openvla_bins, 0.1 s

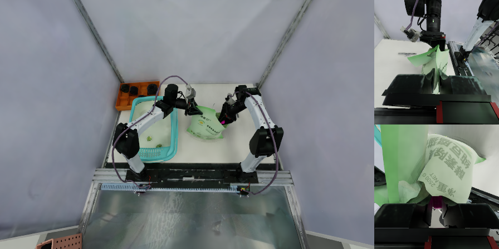R 189 -12 858, -61 41 68, 78 45 42, 20. L 78 -73 830, 99 16 3, -11 79 -61, 10. Camera 970, -3 -49 -87

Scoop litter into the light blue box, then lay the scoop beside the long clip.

126 126 128 117 136 141 0 128 128 128 128 129 127 1
